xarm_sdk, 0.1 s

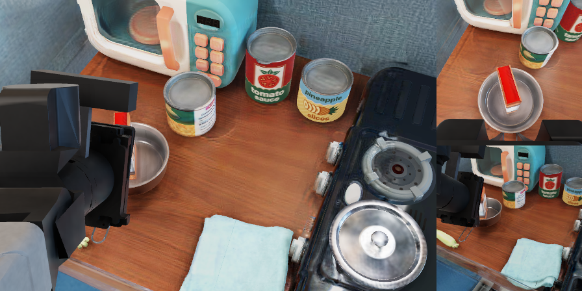R 249 81 46, 71 13 -69, 20 -98 1, 17. Camera 7 -145 579, 54 22 -81, 37 -93 0
arm.set_servo_cartesian([249.5, 81.2, 45.5, 179.2, -46.1, 11.9])
arm.set_gripper_position(191)

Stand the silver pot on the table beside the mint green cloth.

arm.set_servo_cartesian([250.7, 61.9, 45.6, 179.6, -48.1, 4.4])
arm.set_gripper_position(0)
